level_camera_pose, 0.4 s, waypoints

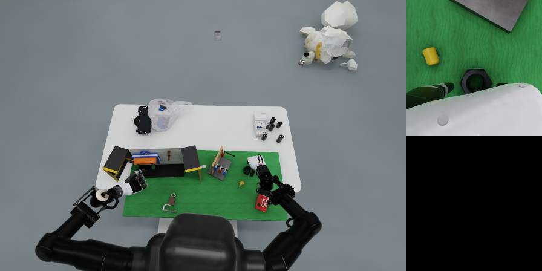R 273 1208 429, -39 92 0, -4 -2 100, 59, tips -57 103 188, -61 181 203, -63 120 151, -83 124 141, -103 129 132. L -290 1084 376, 54 -17 83, 6 99 16, 28, tips 36 114 188, 38 178 198, 43 126 147, 64 131 139, 85 135 132. Camera 1286, 1 88 47, 100 -1 0
R568802357461592500496498600059t500500500i500500500m500500500r500500500l500500500 L428771344554483583506599516028t500500500i500500500m500500500r500500500l500500500

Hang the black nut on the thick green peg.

R570802358450586504509500600059t500501500i500499500 L428771344554483583506599516034i500499500
